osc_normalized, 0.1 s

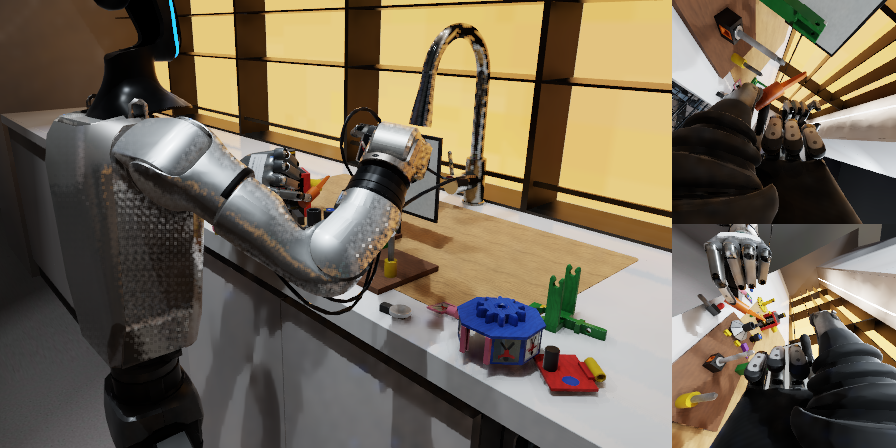R 324 -61 227, -9 96 26, -85 -21 49, 23, tips -5 -76 141, -4 -115 143, 3 -82 91, 19 -84 92, 32 -91 85. L 272 3 126, 72 -43 -55, -13 -86 50, 14, tips -1 88 135, -1 118 138, 6 89 85, 19 95 84, 32 100 78. Camera -221 -670 378, 60 73 -33, 77 -64 0

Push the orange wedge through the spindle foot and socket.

[0.001, -0.032, 0.004, -0.015, -0.056, -0.065, 0.30, 0.000, 0.000, 0.000, 0.000, 0.000, 0.000, 0.000, 0.000, 0.000, 0.000, 0.000, 0.000, 0.000, 0.000, 0.000, -0.010, -0.023, -0.071, 0.068, 0.053, -0.002, 1.00, 0.000, 0.000, 0.000, 0.000, 0.000, 0.000, 0.000, 0.000, 0.000, 0.000, 0.000, 0.000, 0.000, 0.000, 0.000]
